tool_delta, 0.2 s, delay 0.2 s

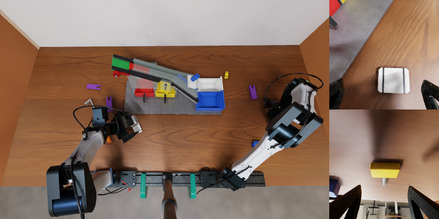R 554 846 206, 12 87 -48, 97 -1 24, 58. L -167 834 206, 57 75 34, 45 5 -89, 95. Camera 891, -1 95 32, 100 1 0

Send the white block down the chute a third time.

R500500500500500500501 L483515525495496497501
